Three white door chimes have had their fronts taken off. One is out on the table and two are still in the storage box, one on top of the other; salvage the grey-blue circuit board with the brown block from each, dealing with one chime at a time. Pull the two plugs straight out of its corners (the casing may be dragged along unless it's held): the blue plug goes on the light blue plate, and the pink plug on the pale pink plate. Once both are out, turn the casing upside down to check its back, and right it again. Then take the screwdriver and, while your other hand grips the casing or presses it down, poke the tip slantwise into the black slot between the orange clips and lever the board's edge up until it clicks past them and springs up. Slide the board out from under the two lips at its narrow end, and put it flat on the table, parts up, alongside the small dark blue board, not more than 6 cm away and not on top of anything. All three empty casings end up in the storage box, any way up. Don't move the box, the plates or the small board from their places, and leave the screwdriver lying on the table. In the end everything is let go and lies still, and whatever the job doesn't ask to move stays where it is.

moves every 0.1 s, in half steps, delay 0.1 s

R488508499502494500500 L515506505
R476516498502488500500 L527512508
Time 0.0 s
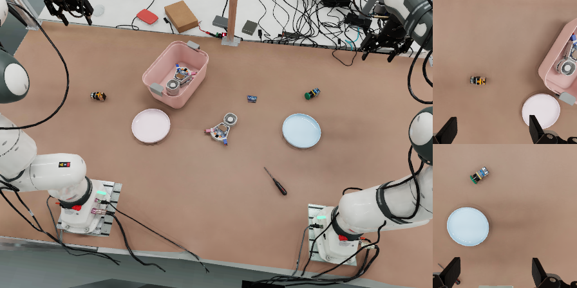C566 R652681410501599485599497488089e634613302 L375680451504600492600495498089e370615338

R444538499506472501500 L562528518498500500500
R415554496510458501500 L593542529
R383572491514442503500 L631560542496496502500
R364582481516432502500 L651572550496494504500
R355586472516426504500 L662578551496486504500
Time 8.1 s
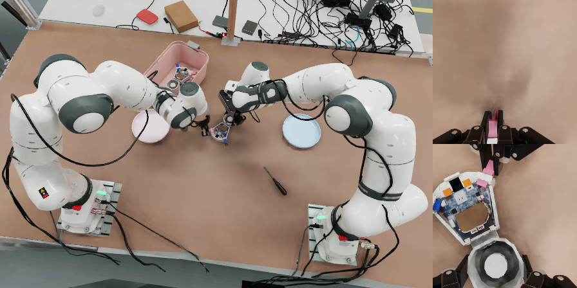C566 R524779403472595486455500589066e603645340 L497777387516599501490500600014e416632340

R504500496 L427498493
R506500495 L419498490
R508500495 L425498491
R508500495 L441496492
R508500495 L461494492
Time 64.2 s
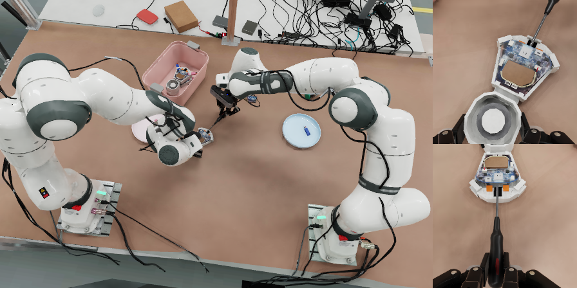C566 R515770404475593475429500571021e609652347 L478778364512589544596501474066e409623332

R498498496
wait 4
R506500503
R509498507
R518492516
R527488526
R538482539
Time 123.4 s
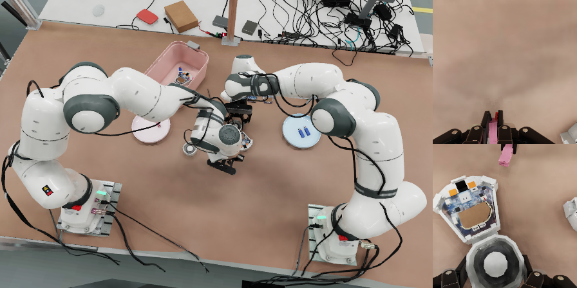C566 R531779392495589455401500510066e598654343 L521772352507599515407501538014e421637342

R533410509502498480490 L313450560500454502490
R570372519508496459490 L301464561500450502490
R602348533514496440490 L297472561500450502490
R631336542523494424490 L301478561500448502490
R645334549526494413490 L305480563500448502490
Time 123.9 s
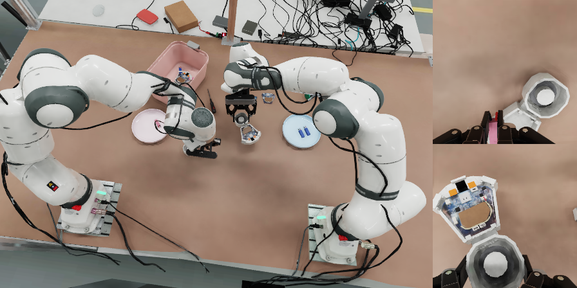C566 R538766394508588454401513507066e598651341 L496767364503599516401501514014e407625340

R654340552531496405490 L307480562500448500490
R656346556535498402490 L311480562500448500490
R656352560539498402490 L313482562502448500490
R654354562543498402490 L315484562502448500490
R655352564547498401490 L323492557502450500490
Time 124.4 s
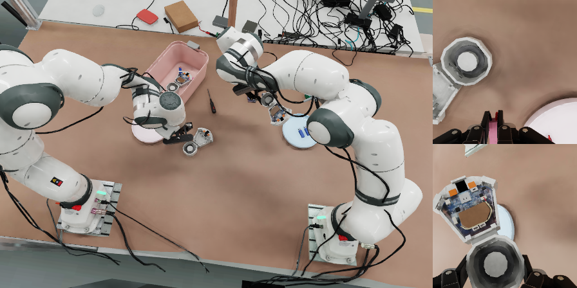C566 R569731403564571470428569510066e591647334 L461767381497599515402500479014e393617334

R653352564549498401490 L328496552502452500490
R651352562553496403490 L353508542502458500490
R652352560557494402490 L376514532500464500490
R656352556559490402490 L415522516502476500490
R660348551559488402490 L444528505502484500490
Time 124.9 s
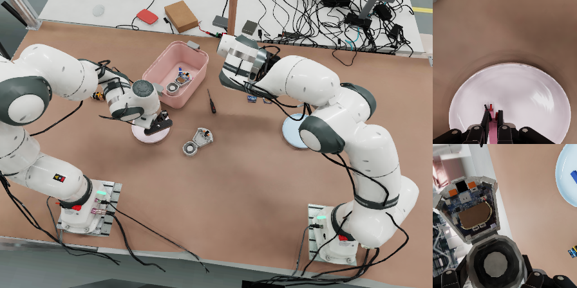C566 R597703415595527486480592534066e587648331 L434769392493599514411500454014e386615334

R661346547561484402490 L469534495500490500490
R661342545561480404490 L485540489
R661342541561474404490 L491538489
R658340539559468406490 L495534492
R656342537558464408490 L498524496
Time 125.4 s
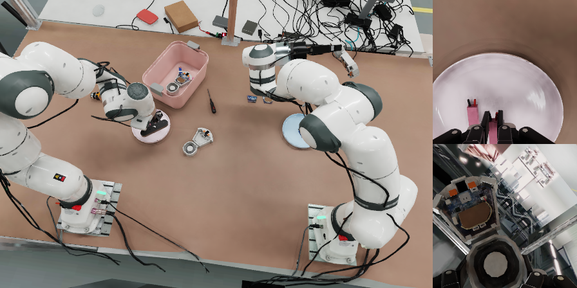C566 R626674425594468490529567569066e589647332 L429774393492599514414500449014e386616337

R654346540556460408490 L500516500
R644362539550460417490 L500510502
R630378538545462425490 L500508502
R596414535531470441490 L500506502
R561442532522474454490 L500506502
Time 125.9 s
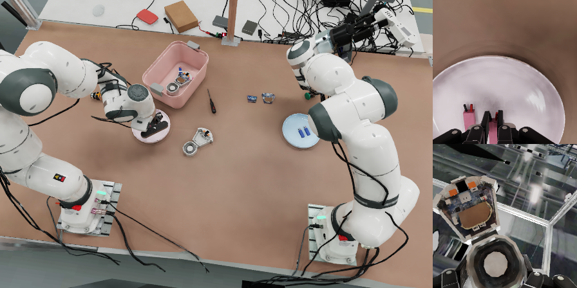C566 R651647431570430485539520590066e596646337 L429776392492599514414500449014e387617339

R525472528509482471490 L500506502
R500488524502486484490 L500506502
R492496521499490490490
R494496519497490492490
R500496518497492494490
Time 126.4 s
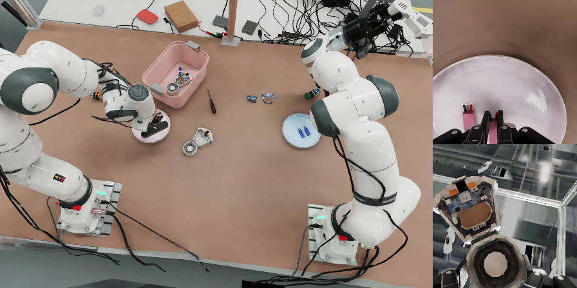C566 R659641433558420482534504594066e599649341 L429777392492599513414500449014e387618340

R504496518497492494490
R507498515495494494490
R509500513496496496490
R511502509
R508504503
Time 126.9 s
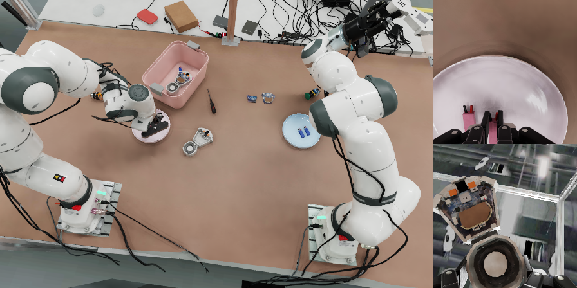C566 R658640435556419484531503595066e599650341 L429777392492599513414500449014e387618340

R504502502
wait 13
R502498496
R504498496
R491508487503492506490 L498498498500500500514
R480518480505482510490 L498498498500500500514
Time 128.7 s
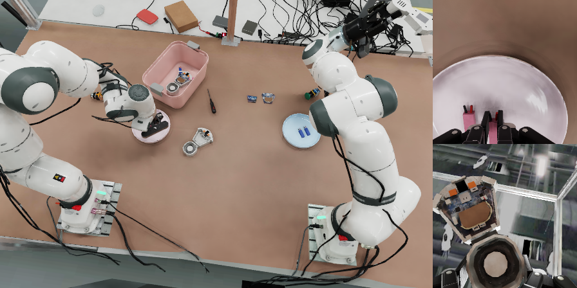C566 R659640435556418486531504595066e599649340 L429777392492599513414500449014e387618340

R452542456508462519490 L498498498500500500514
R430566434511446529490 L498498498500500500506
R405592405516426545490 L500486498
R386606382519414554490 L500474498
R379612371522408562490 L511452493500488498500
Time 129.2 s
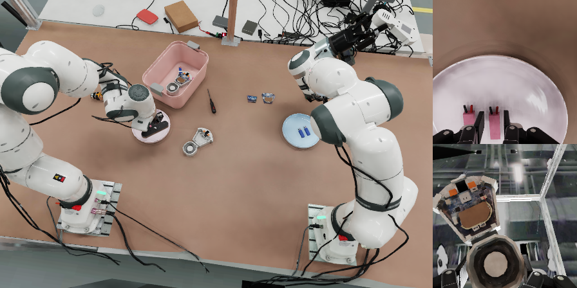C566 R646650428567426500500499600066e596640330 L429777393492599513414500449028e387617340

R381614367523408568490 L521434484498478496500
R389614368525412574490 L539430470493456495500
R396612373525418578490 L554430459491438493500
R398610377528426582490 L576450451489414487500
R396610379528432586490 L596470449486396483500
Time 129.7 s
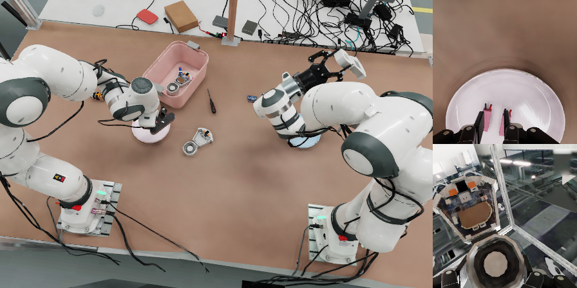C566 R619673405581456538448473581066e600622306 L438767390495599510430504428028e386614332

R392610382527440592490 L610488455488386479500
R386608382525446594490 L617500463488380477500
R382606383521456598490 L618508477490378475500
R383604385520462601490 L621514487491378473500
R381604385514470603490 L619522505495382472500
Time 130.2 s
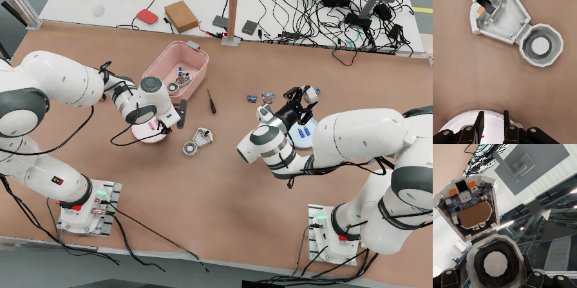C566 R594696383573495568449430550066e611614291 L456762383504600508498508400028e389614328

R422568421509484573490 L589526512494414478500
R420568421505488574490 L583528524498420482500
R453542450503498552490 L561526526499440488500
R432562434500500566490 L568524542503432488500
R451540450499504548490 L560524541501444492500
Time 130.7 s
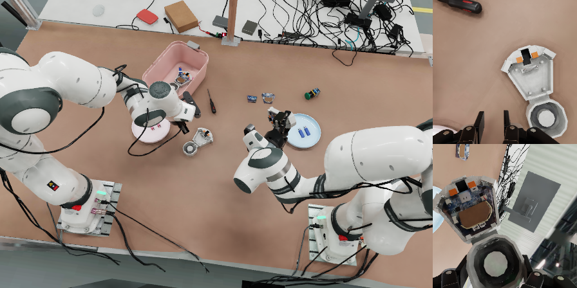C566 R576712368555523580481410540066e617611285 L471762385512598514553505416028e395616331

R425558431496502565490 L573524553505432489500
R447538449496504547490 L563524546503444492500
R423556429494506563490 L575526571507430491522
R447536447494508547490 L562528562508446495522
R423556429490508563490 L577530589512428495520
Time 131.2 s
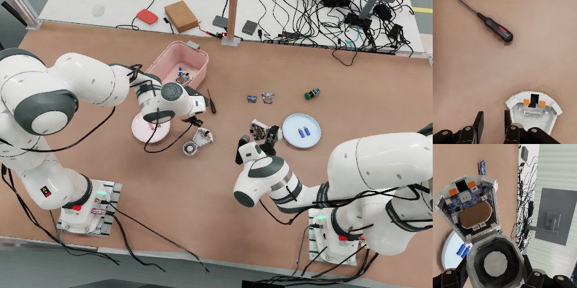C566 R563724357541542581510410542066e619611283 L482761392512597523583503445036e403620332

R403572413485512576490 L587532614518414496507
R379592393478516590490 L602530641524398496500
R368598384470524591490 L602532641532406499500
R365602384464530590490 L597534631536416501500
R361608389458536584490 L574538600534442503500e612606499
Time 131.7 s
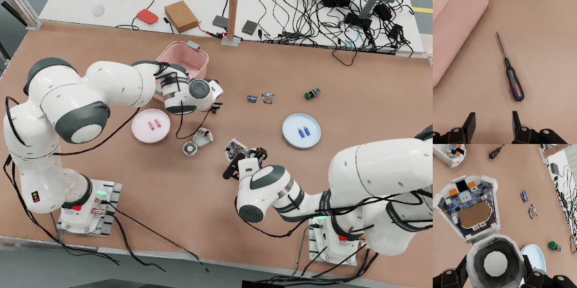C566 R543740338515567573553433552066e618611282 L496760411500592538600500499050e418629332

R357616391453540579490 L551536576533460505500e588590498
R362622403452540569490 L527532552521478506500
R364622418455540560490 L508524537513488507500
R380618447464534546490 L499518528507494507500
R395614472471528535490 L494514521505496506500
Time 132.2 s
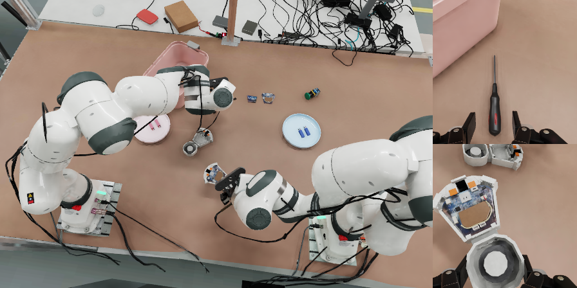C566 R522759314487586549584483552066e608614284 L505763420491586550598498521050e430640331

R419600496480522522490 L496516516503498506500
R437588512487518513490 L495518513503498506500
R450564523495514509490 L499518510503500506500
R454546526499510506490 L501516508
R458528526499508506490 L503510506
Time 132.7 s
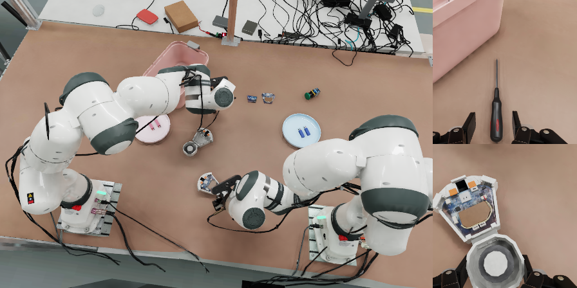C566 R516774309481590540589498546066e592620288 L504764422489585551598500522050e431641331

R460516524500508504490 L502504504
R462510526500508504490
R464508525500508504490 L498494498
R466508525500508504490 L498494498
R466510525500508504490 L496496496
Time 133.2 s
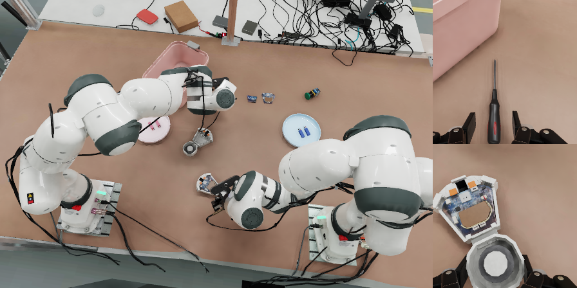C566 R514776309481590540589499546066e589622289 L504766423488585552598500522050e432643331

R470510523500508504490 L498496496
R477510516500506502490 L498496496
R487508509 L498496496
R494504503 L498498496
L498496496
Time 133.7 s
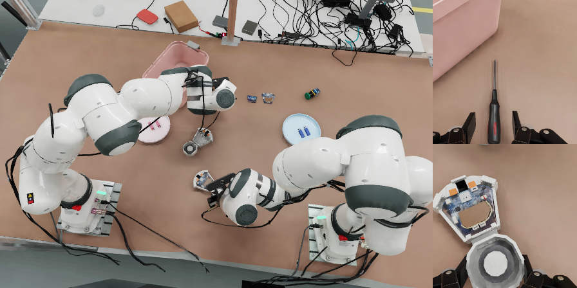C566 R511777312481589541590500543066e587624290 L504766423488585552598500522050e432643331

R502494498 L498498496
R504492498 L498498496
R504492498 L498498496
R504492498 L496498496
R504492498 L496498496
R504492498 L496498496
R504492500 L495500494
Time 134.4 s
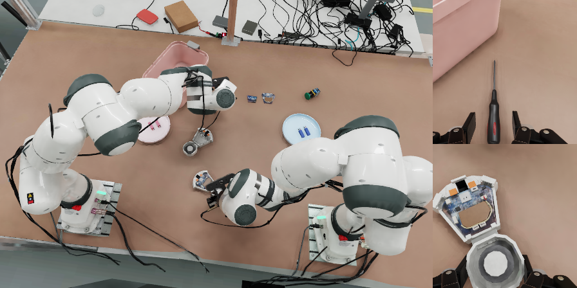C566 R510778312481589540590500543066e586625291 L504765423488585552598500522050e432643331

R504492502 L495502494
R504492502 L495502494
R506494501 L498502496
R506496499
R508498499
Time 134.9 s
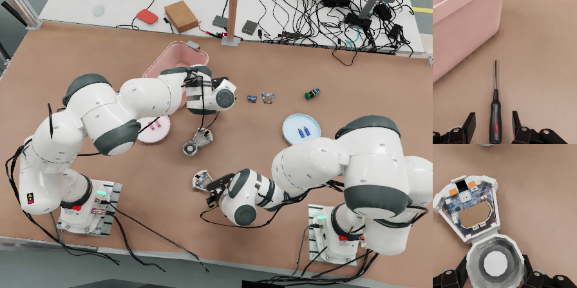C566 R510777312480589541590500543066e586624290 L504765422488585552598501522050e432643331

R508500499
R506500499
hold
hold
hold
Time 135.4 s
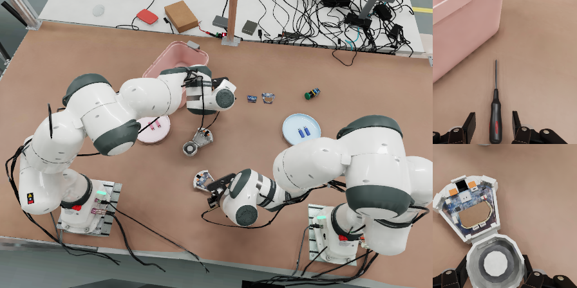C566 R511777312481589541590500543066e587624290 L504765422488585552598501522050e432642331

hold
R498502500 L500508500
R498504500 L500514500
R498510500 L500526500
R498514500 L502538502
R498520500 L504552504
R498524500 L507564507
R498526500 L509564511
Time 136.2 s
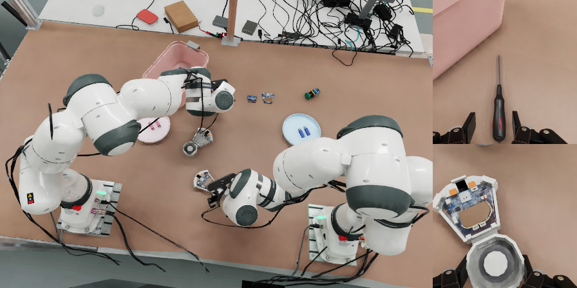C566 R511777312481589541590500543066e587624290 L503768421487585551597501522050e432643331

R498528500 L511562513
R496528500 L513550515
R496526500 L516538519
R494524501 L518526520
R494524501 L518518522
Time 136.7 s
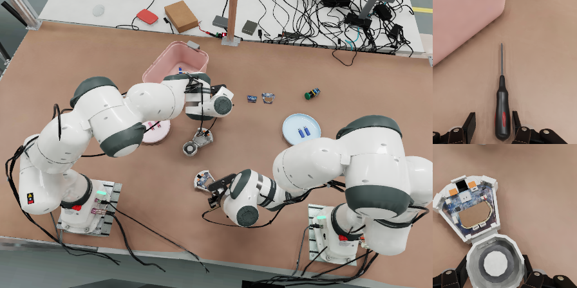C566 R511778312480589541590500543066e587624290 L501775419487586550597502522050e434646332

R494522501 L518514522
R492522501 L518514522
R490516501 L518514522
R486510501 L518514522
R488504501 L516514523
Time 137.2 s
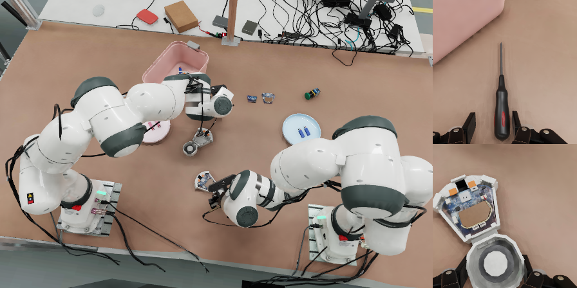C566 R512780312481589541590499543066e585625291 L502776419487586550597501522050e435647332

R494504501 L514514519
L509510513
R502504498 L505504508
R504504498 L500498502500498500460
R504504498 L498494498500498500460
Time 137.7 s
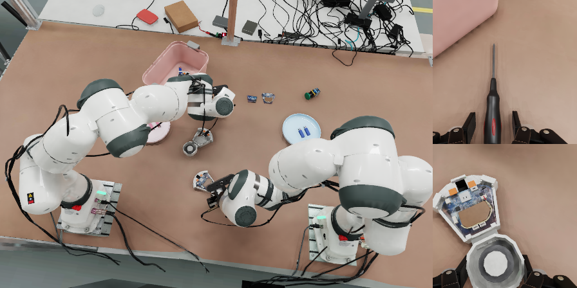C566 R510780312480589541590500543066e584626291 L504778422488585552598500522049e437650333

R504504498 L496492496500498500460
R504504498 L496494496498498500468
R504504498 L495494494498498500478
R504504498 L495494494498498500478
R504504498 L495494494498498500478
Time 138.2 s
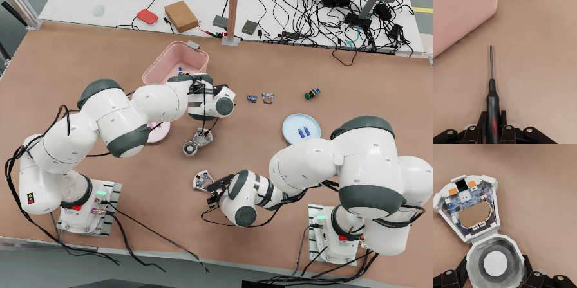C566 R510780312480589541590500543066e584626291 L504778423488585552598500522021e437651333

R504504498 L495494494
R504504498 L495494494
R504504498 L495494494
R504504498 L495496494
R504504498 L495498494
R504504498 L495500492
R504504498 L497490492
R504504498 L497480490498502500490
